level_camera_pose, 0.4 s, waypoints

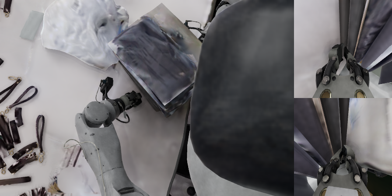R 156 910 353, -58 68 -45, 53 74 42, 0. L -34 910 208, 59 67 46, 53 -75 41, 0. Camera 944, 0 98 21, 100 0 0
R539728338442568455553574542000 L492727302559567546553425541000

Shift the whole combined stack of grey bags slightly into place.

R538730337441567455553574542000 L493731303559567546553426541000
